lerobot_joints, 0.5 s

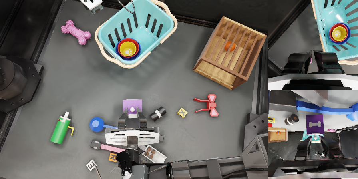R joints 23 34 0 -58 78 -57, -6 10 84, 79 21 -57, -25 97 0, 34. L joints 44 -3 16 2 66 0, 270 200 171, 13 -12 -98, -72 -70 -1, 14. Camera -115 -29 700, 28 8 -96, 24 -97 -1
{"right_j1.pos": 22.8, "right_j2.pos": 33.9, "right_j3.pos": -0.1, "right_j4.pos": -57.5, "right_j5.pos": 77.8, "right_j6.pos": -57.4, "right_grip.pos": 48, "left_j1.pos": 44.3, "left_j2.pos": -2.8, "left_j3.pos": 15.6, "left_j4.pos": 1.9, "left_j5.pos": 66.5, "left_j6.pos": -0.3, "left_grip.pos": 19}

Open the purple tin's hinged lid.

{"right_j1.pos": 22.7, "right_j2.pos": 33.9, "right_j3.pos": -0.1, "right_j4.pos": -57.5, "right_j5.pos": 77.7, "right_j6.pos": -57.2, "right_grip.pos": 0, "left_j1.pos": 44.3, "left_j2.pos": -2.8, "left_j3.pos": 15.6, "left_j4.pos": 1.9, "left_j5.pos": 66.5, "left_j6.pos": -0.3, "left_grip.pos": 20}
